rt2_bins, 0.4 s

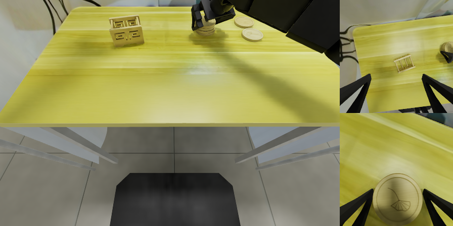R 767 -109 25, 47 21 -86, 42 -91 1, 96. L 741 221 272, 31 -5 -95, -13 -99 1, 99. Base. Camera 217 25 310, 49 0 -87, 0 -100 0

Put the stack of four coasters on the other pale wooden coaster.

0 127 126 120 128 131 127 7 128 128 128 128 128 128 2 128 128 128
